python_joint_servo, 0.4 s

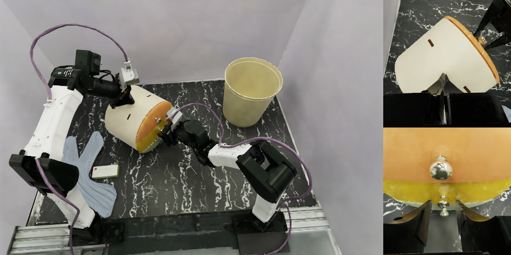R joints 41 102 48 45 -14 -2, 356 48 141, 58 80 -16, 81 -59 0, 43. L joints -11 109 120 -69 38 54, 413 145 270, 29 -69 -67, -95 -29 -12, 0. Camera -85 -47 869, 52 -3 -85, -6 -100 -1
right.servo_j([0.709, 1.777, 0.838, 0.780, -0.237, -0.027])
right.gripper.move(0.043)
left.servo_j([-0.194, 1.897, 2.090, -1.206, 0.656, 0.946])
left.gripper.move(0.000)

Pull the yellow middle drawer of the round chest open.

right.servo_j([0.711, 1.776, 0.847, 0.769, -0.236, -0.026])
right.gripper.move(0.000)
left.servo_j([-0.197, 1.919, 2.074, -1.175, 0.616, 0.947])
